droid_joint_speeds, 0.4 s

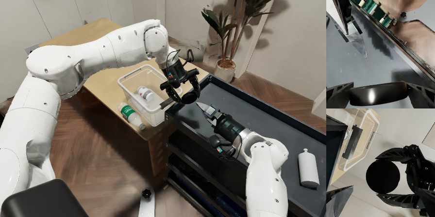R joints -43 -80 48 -59 -92 -51 -24, 534 153 271, 13 99 -8, -42 13 90, 74. L joints -8 -40 12 -62 -24 -39 -69, 544 227 264, 14 -52 -84, -66 59 -47, 58. Camera 113 -67 816, 45 46 -77, 70 -71 -1

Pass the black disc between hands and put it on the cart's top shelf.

[0.12, -0.25, -0.09, 0.30, -0.09, 0.12, -0.06, 0.01, 0.00, 0.00, 0.00, 0.01, 0.00, 0.00, -0.01, 0.42]
